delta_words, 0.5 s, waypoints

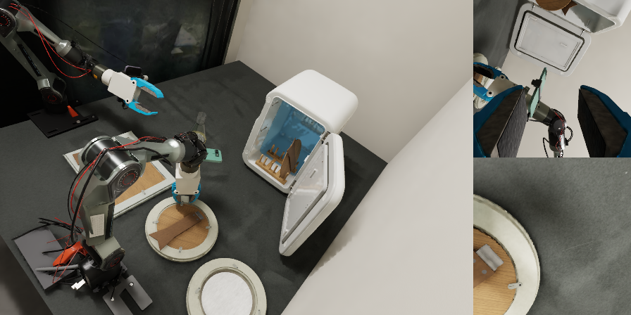R 43 828 589, 7 99 14, 99 -9 14, 26. L -118 636 824, 89 1 -45, 19 -91 38, 49. Camera 863, 19 69 70, 96 -27 0

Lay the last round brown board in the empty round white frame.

R left 3 up 4 near 10 tipnear 1 tipleft 1 close 1 L right 0 tipaway 0 open 1
